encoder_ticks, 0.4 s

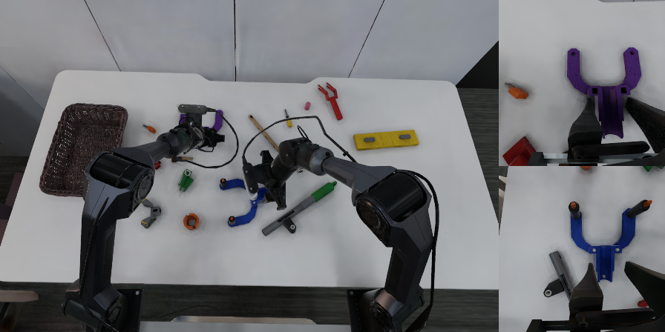R joints 33 118 -71 17 43 -84, 299 -50 55, -7 26 -96, 97 24 0, 56. L joints -23 132 -82 33 17 -49, 490 141 18, 50 -3 -87, -4 -100 1, 61. Camera -9 15 903, 41 -3 -91, -1 -100 3
2418,3387,1236,2243,2540,1096,56,1790,3551,1119,2427,2241,1486,61

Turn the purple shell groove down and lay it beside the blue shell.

2418,3387,1236,2243,2540,1096,57,1794,3551,1119,2433,2241,1477,61
